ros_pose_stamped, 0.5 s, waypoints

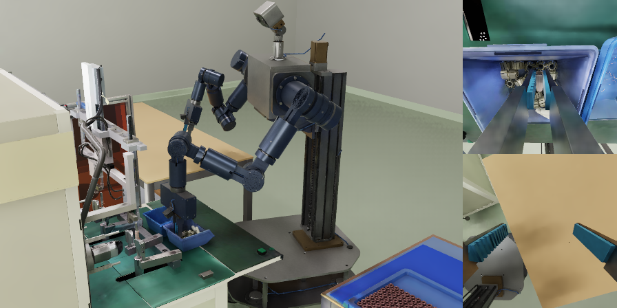R 379 -423 120, 30 2 -95, -1 -100 -2, 92. L 557 403 40, 3 0 -100, 38 -93 1, 10. Base. Camera 795 2010 917, -24 -91 -34, -97 26 0
right_pose: {position: {x: 0.3789, y: -0.4229, z: 0.1202}, orientation: {x: -0.988, y: 0.004, z: -0.154, w: 0.009}}
right_gripper: {position: 0.0916}
left_pose: {position: {x: 0.5574, y: 0.4034, z: 0.0404}, orientation: {x: 0.981, y: 0.193, z: 0.014, w: 0.000}}
left_gripper: {position: 0.0097}
base: {forward: 0.0000, left: 0.0000, turn_left: 0.000}

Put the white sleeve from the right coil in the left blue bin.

right_pose: {position: {x: 0.3790, y: -0.4229, z: 0.1203}, orientation: {x: -0.988, y: 0.004, z: -0.154, w: 0.010}}
left_pose: {position: {x: 0.5569, y: 0.4037, z: 0.0378}, orientation: {x: 0.981, y: 0.192, z: 0.013, w: 0.000}}
left_gripper: {position: 0.0231}
